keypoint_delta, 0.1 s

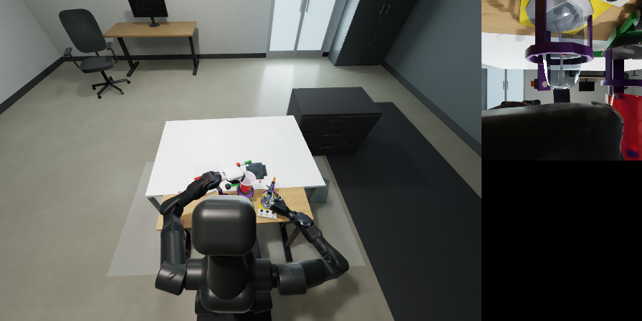R 180 1001 538, -21 34 91, -97 0 -23, 64, tips -55 81 168, -60 161 179, -50 91 113, -69 94 108, -86 95 101. L 0 899 574, 19 98 11, 86 -22 46, 5, tips -4 123 149, -3 155 158, 16 107 102, 27 112 103, 43 113 105. Camera 1141, 0 78 63, 100 0 0

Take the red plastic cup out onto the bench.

R500500500496500499505500501t500500500i500500500 L499498501495502496502499500i500500500
